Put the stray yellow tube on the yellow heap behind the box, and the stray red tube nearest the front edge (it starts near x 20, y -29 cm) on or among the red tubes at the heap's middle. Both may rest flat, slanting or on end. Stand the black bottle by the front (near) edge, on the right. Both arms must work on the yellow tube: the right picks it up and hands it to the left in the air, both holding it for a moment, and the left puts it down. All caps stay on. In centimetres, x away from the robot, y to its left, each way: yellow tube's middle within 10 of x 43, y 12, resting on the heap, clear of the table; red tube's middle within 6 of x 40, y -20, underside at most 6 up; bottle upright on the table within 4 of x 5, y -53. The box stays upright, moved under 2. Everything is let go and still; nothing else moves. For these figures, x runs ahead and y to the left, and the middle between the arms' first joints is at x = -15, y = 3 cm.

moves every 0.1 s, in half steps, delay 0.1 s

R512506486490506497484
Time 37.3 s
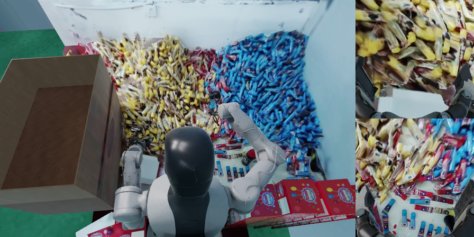C559 R553772432483583553596502527122e611743341 L434795396505559580600499494121e434793274

R527512472477510495484
R542518462467516494489
R550520453461522493500e515408504
R562518452459528491500e516388500
R573512456462530489500
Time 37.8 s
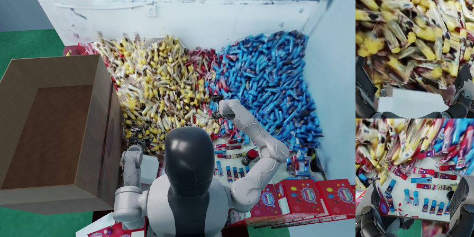C559 R560778421491595529599505514106e612733342 L434795396505559580600499494121e434793274

R571514457464532490500
R567516453464534490500
R562516452469538492500
R562516452473542493500
R560520450475544495500
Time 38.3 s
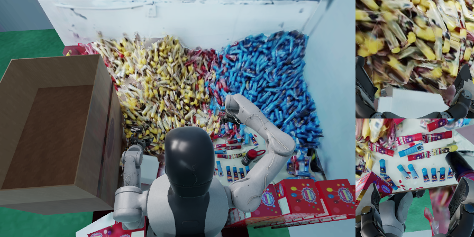C559 R575784408500600498599500483106e612714341 L434795396505559580600499494121e434793274

R560522450479546495500
R560522450485548496500
R560522448490550497500
R557524444494550499500
R572520444499554492500e473384463
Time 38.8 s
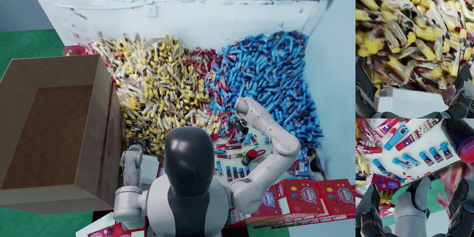C559 R588790395496599484584495447106e614706336 L434795396505559580600499494121e434793274

R581518439505560489500e482400452
R584520435509562489500e497422442
R582522433513560490500e517448429
R572522434513554492500
R557520440513548494500
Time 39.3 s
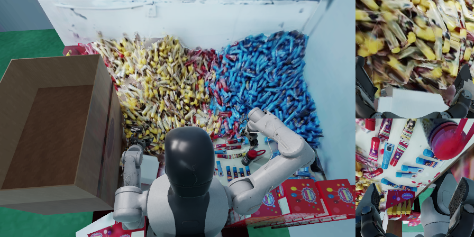C559 R604796381496600493550496414106e613688325 L434795396505559580600499494121e434793274

R545522446516544496500e521482431
R535518457514532498500e495466458
R534510465509524495500
R520502481505512495500
R505500491e492488499
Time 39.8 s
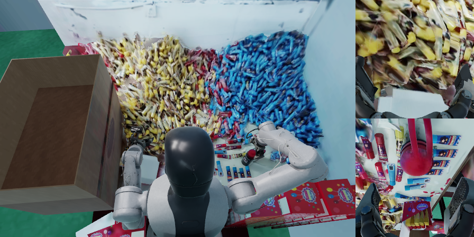C559 R614800371499600505522505403106e618685312 L434795396505559580600499494121e434793274

Re491490505
hold
R499502496
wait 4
R500524500
R502548502
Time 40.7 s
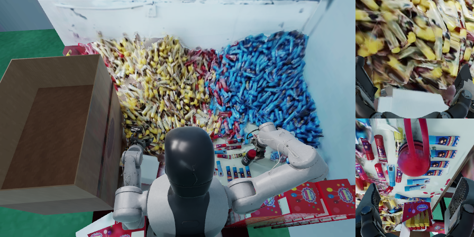C559 R615801371500600506522506403106e616684313 L434795396505559580600499494121e434793274

R500556500e493516541
R500554502e489514544
R504544499
R504538499
R500528502
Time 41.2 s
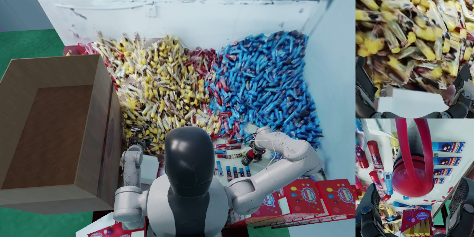C559 R615813370500600505522505402106e616688320 L434795396505559580600499494121e434793274

R500520502
R501510504500500500460e495502511
R502504504502500500460e493498509
R502498504502500500460
R502498502500500500466
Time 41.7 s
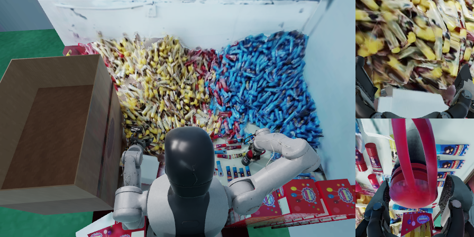C559 R615816371500600506521506403070e616690322 L434795396505559580600499494121e434793274

R500500500500500500476
R500500500500500500476
R500500502500500500476
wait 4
R502478498500498500490
R504456498500496500490
R524444485502492500490
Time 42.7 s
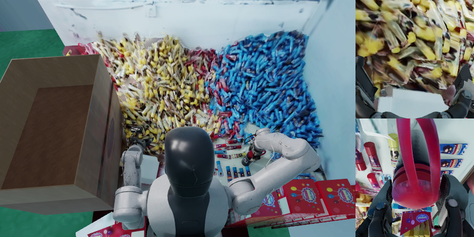C559 R615814370499600505522505403065e616688321 L434795396505559580600499494121e434793274

R545444470502490498490
R557464454502494498490e490464457
R558482452502494500490e493474465
R558494450500494498490
R554496453500494498490
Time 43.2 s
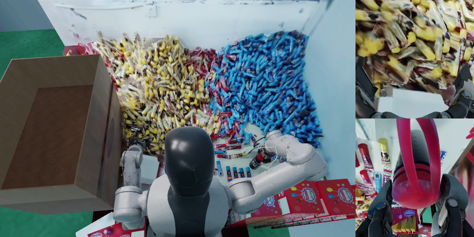C559 R626806360499600505529505405065e614681312 L434795396505559580600499494121e434793274

R547498460502494500490
R544500462502494500490
R538508469
R535516475502496500490
R524526485
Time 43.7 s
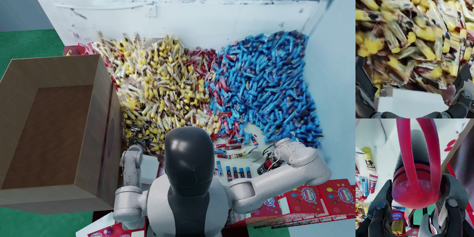C559 R637808350499600505535505406065e615680308 L434795396505559580600499494121e434793274

R515530488500498500490
R507530495500496500490
R506528497
R504522501
R501516504502498500490
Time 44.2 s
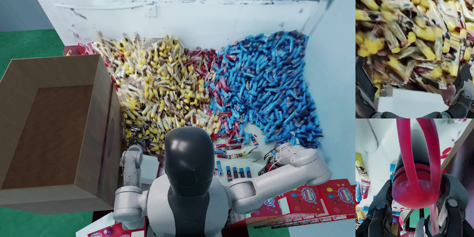C559 R640815348498600505537505407065e618684309 L434795396505559580600499494121e434793274

R501508506
R501502504
R501498506
R501498506
R501498506
R501498506
R501498504
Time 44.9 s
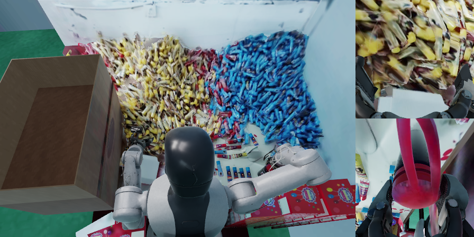C559 R639816348498600505537505407065e619686309 L434795396505559580600499494121e434793274

hold
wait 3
R502500500500500500531
R500500500500500500531
R500500500500500500525
R498502498498500500507
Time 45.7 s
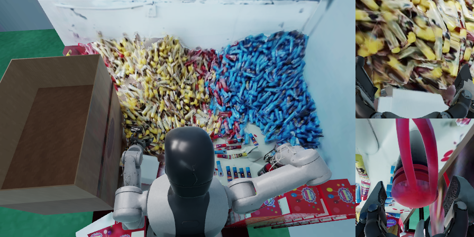C559 R640816349499600506537506407091e619685309 L434795396505559580600499494121e434793274

hold
hold
hold
R498468498
R496434501
R472420536502502498500
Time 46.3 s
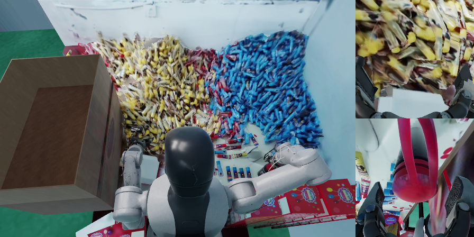C559 R639812348498600505538505407095e618684310 L434795396505559580600499494121e434793274

R444424564501506496500
R415466592503508496500
R406506599503510494500
R399544592501512496460
R404562585499512496460
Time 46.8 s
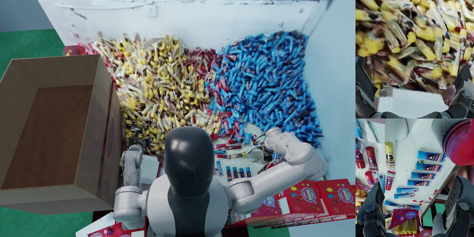C559 R623803367504600507528506404089e612680315 L434795396505559580600499494121e434793274

R422590567499512496460
R436612553499512496478e477576606
R457614528498512496490e476576592
R470602520497510494500
R481576510498508496500
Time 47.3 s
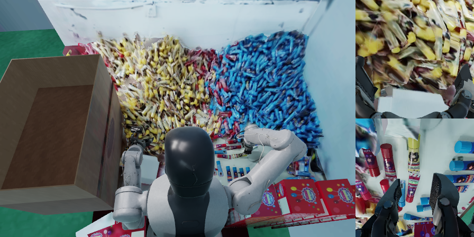C559 R607825382508599508517506402043e609695336 L434795396505559580600499494121e434793274

R487554506
R495526505
R498508502
R498500502
hold
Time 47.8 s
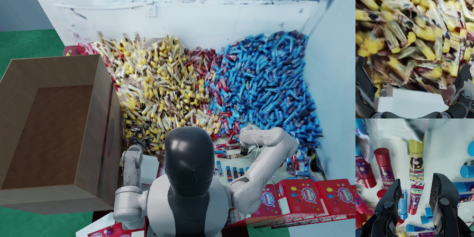C559 R605834383510599507514505401043e607704343 L434795396505559580600499494121e434793274

hold
R506522499500502498500
R514542498
R515552494
R509550495500502500500
R506542497
R504536498
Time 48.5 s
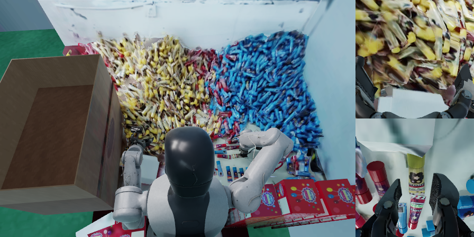C559 R608844383511599507513506401043e606710346 L434795396505559580600499494121e434793274

R504528498
R502522498
R500512500500500500460
R498504502500500500460
R498500502500500500471
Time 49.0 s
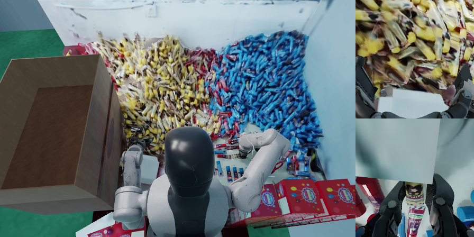C559 R608849383511599507512505401025e605714347 L434795396505559580600499494121e434793274

R500500500500500500482
R500500500500500500483
R500500500500500500483
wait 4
R496468499 L508500513500500500460
R492436497 L517502526500500500460
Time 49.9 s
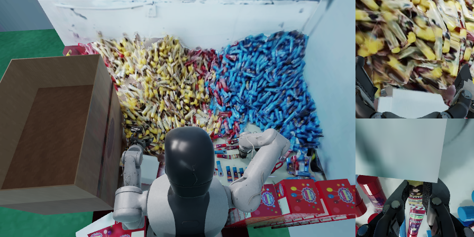C559 R608848383511599507512505401019e605713347 L434795396505559580600499494115e434793275

R471400508504494501490 L534502542500500500460
R452384516506488503490 L543502553500500500460
R422394534515474508490e509430459 L556500555495508491462
R403412549521460509490e504450467 L563500554490512481477
R384438553522456513490 L561498549487514475492
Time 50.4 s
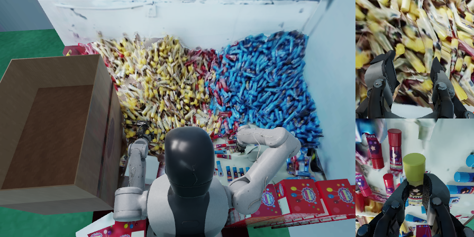C559 R597826387507599514526512404019e606698340 L443796407510562578600495492045e437793286

R378456558522454513490 L564498542484516472500
R376468558522454511490 L561498535482516470500
R374472558522454511490 L564496530482516470500
R374476556522454511490 L566496524482516470500e495482557
R376476558524454511490e473516528 L569496517482516470500e489480552
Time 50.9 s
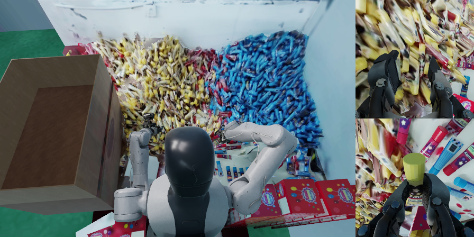C559 R566815403486594533558534426019e601694342 L460797416538567565592467480041e441790303

R378474558523454509490e472520530 L566500512482518472500
R376474558522454511490 L571500507482518472500
R377474560522454511490 L571498503482516470500
R379476560521454509490 L571496501482516470500e488480536
R378476558521454509490 L563498502483516474500e478480533
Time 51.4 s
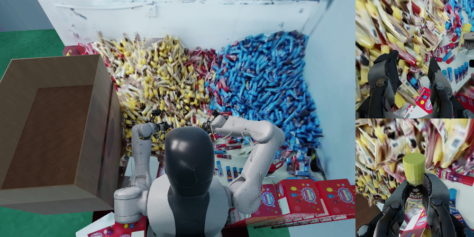C559 R535808419462583540577552464019e592698350 L478797418564561546576440475041e442786314

R378476558521454509490e452540534 L555504501483516480500
R394480550519462510490e459542529 L548500500488512481500
R407484544515468510490 L542498501490510483500e491486521
R435490530511476505490 L528498500492506487500e476488515
R455492524508484503490 L516504500493504495500
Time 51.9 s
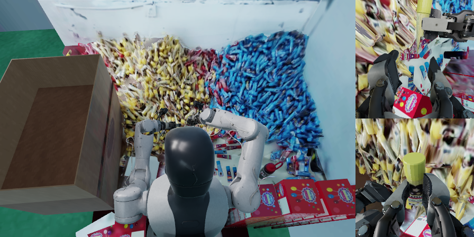C559 R508802432442573537579562501019e580706357 L491797418579552531560424475041e440782320

R477496511504492501490 L508504499
R492500503
hold
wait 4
L519514510
L539530519
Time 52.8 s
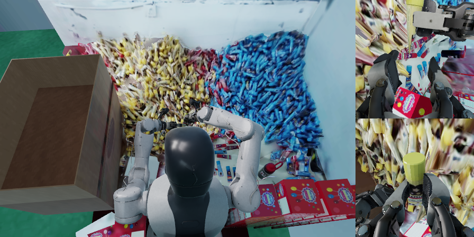C559 R504802434440571535578562507019e577708358 L493798419580552529559423476041e439780322

L543536521
L539534519e504486518
L528524515e498488514
L517520508
L507510507502500500460
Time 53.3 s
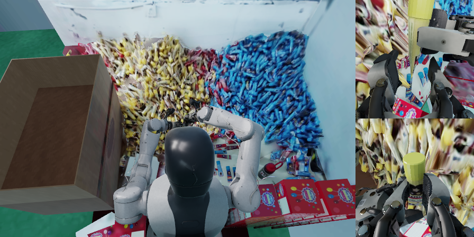C559 R504802434440571535578562507019e577708358 L502805423580552529559423476041e442778326

L502502504502500500460
L500500500500500500473
L498500500500500500492
L498500500500500500495
L498500500500500500495
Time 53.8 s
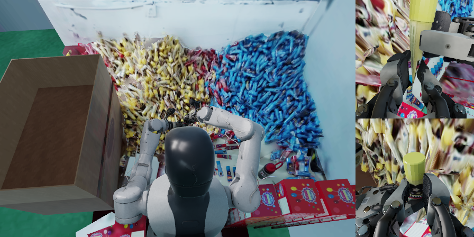C559 R503802434440571535578562507019e577708358 L503806424581552529558423476007e442777326

L500498500500500500495
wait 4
R500500500500500500525
R500500500500500500525
R500500500500500500520
R500500500500500500505
hold
hold
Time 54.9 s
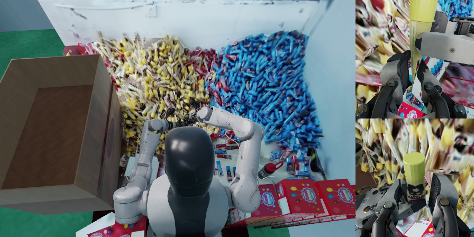C559 R503801434440571535578562507042e578707358 L503806424581552529558423476006e442777326

hold
R523476487
R545452472
R584452449505484493500 L476504505500500516495
R608466430506470485500 L453506508500500532495
R619496420507456477500 L427504511502502550495
R611514421511446474500e563478458 L415508513504502562495
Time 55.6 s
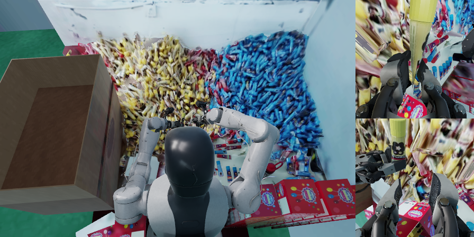C559 R519794422440575528580556523042e589697350 L496807424571564528570433476006e439776328

R609534421509444473500e556492465 L413514515504502564495e452462532
R605538422509444473500 L419522512502502562495e458460532
R605542422509444473500 L425538510502502560495
R603542420509444473500 L439546508501502554495
R603546422509444473500 L458552503500502544495
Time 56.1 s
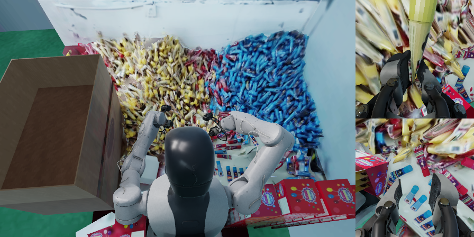C559 R545803402452588506566531569042e600693343 L476813428528591530594479475006e431768334

R599550423509444473500e539504471 L470552504499502538495
R592566430509444473500e536520483 L486550502499502522495
R580580433509444475500 L492546501499500510495e501496504
R556594448505448475500 L494542499e494498501
R537598461503454477500 L494536499
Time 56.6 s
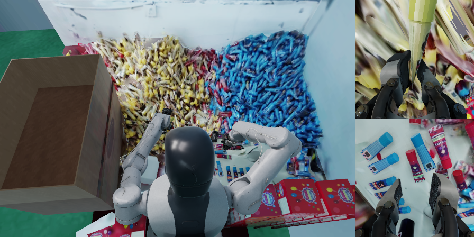C559 R568819385477597497526510596042e606695339 L472824428508595529597500474006e434766337

R518578480504466483500e486544534 L496526499
R507558489503476490500e489536526 L500522498
R500528498501488496500 L502514498
R499510496 L500506498
hold
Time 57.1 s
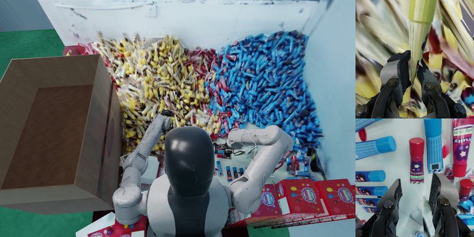C559 R572834381488599495504505600042e603703346 L471829428507595529597501475006e434766337

hold
hold
R508522501500502500495 L500502498500500500525
R518544500500504500495 L500502498500500500525
R517554494 L504470503500500500518
R509552495 L507438509
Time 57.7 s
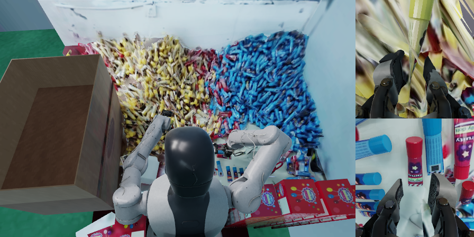C559 R574839382488599496506505600038e603706347 L471829428507596529597501474028e434765337

R501544496 L510412517
R500538498 L510408517
R498528498 L508428513
R498522498 L505450511e486472516
R498512498500500500463 L502478504e487482510
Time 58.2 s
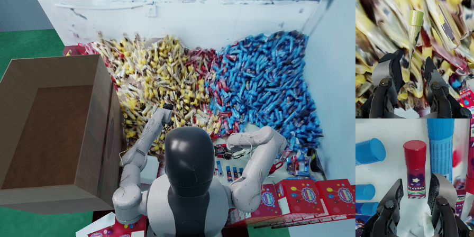C559 R574848381488599495506505600038e601713350 L473812430507596529597501474030e433760341

R500504498500500500463 L497490504
R500500500500500500476
R500500500500500500484
R500500500500500500484
R500500500500500500484
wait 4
R498466502
R499432504
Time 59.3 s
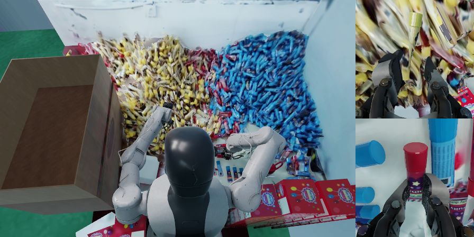C559 R574848381488599495506506600018e601713350 L473810431507595529597501474030e432758342

R486398530500512500490
R476384549500522500490
R455404586504526499490e485464496
R441432606504528499490e464494521
R436466611502528502490
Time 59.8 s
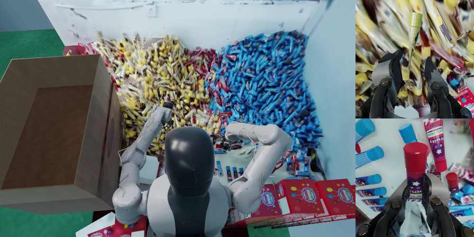C559 R568826393488599497523506597018e600702347 L473810431507595529597501474030e432758342

R439488607502526500490
R446504596500522498490
R449510587500520500490
R457522574500518500490e448562533
R462530565500514500490
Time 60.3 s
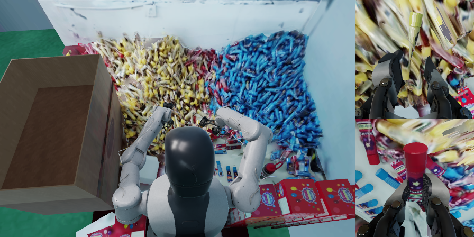C559 R555823418487599500544505590018e585710357 L473810431507595529597501474030e432758342

R468540547500508500490
R474546536
R486548516
R493546507
R496536501
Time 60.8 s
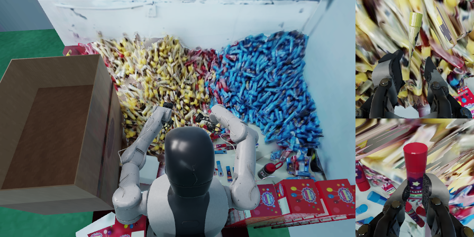C559 R549833428488599502549505587018e575724361 L473810431507595529597501474030e432758342

R498526498
R498514498
R500504498
R500500500
hold
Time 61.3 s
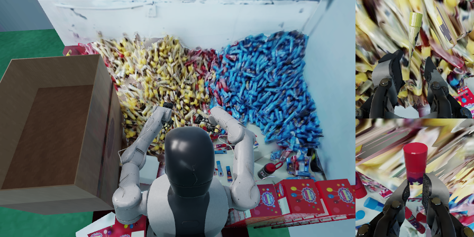C559 R549837428488599501549505587018e574728361 L473810431507595529597501474030e432758342

R500500500498502500526
R500500498498502500526
R503470492500500500520
R508440485500500500505
R516414486
R520410483
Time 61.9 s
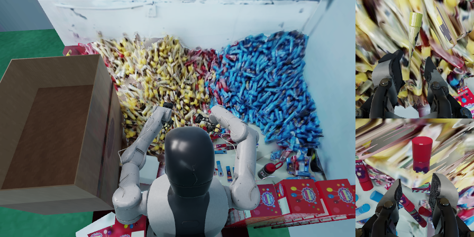C559 R549830426487599501548506587042e577722361 L473810431507595529597501474030e432758342

R514430486
R511450491
R509476493e519488491
R508492497e514500496
hold
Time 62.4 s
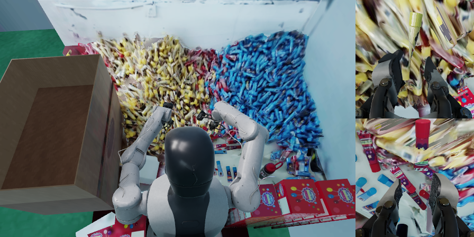C559 R551817424488599501549505587042e583711358 L473810431507595529597501474030e432758342

hold
hold
hold
hold
hold
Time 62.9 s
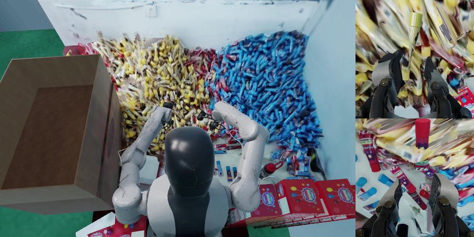C559 R551817423488599501549505587042e584711358 L473810431507595529597501474030e432758342

hold
hold
hold
hold
hold
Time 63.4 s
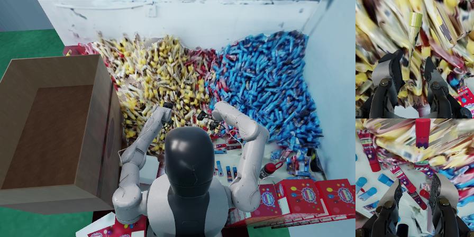C559 R552817423488599501549505587042e584711358 L473810431507595529597501474030e432758342

hold
hold
hold
hold
hold
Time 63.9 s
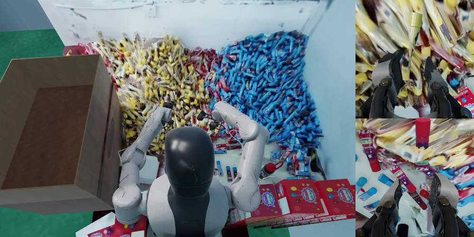C559 R552817423488599501549505587042e584711358 L473810431507595529597501474030e432758342

done
